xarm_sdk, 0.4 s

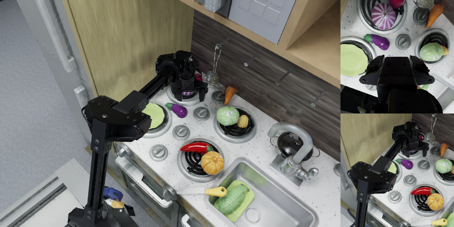R 408 123 112, 18 -7 -98, 62 -77 17, 50. Camera 24 -193 724, 40 42 -82, 73 -68 1
arm.set_servo_cartesian([408.3, 123.1, 111.7, 170.0, -5.4, 39.6])
arm.set_gripper_position(850)

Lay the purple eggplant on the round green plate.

arm.set_servo_cartesian([406.9, 136.9, 86.6, 175.5, -1.3, 54.6])
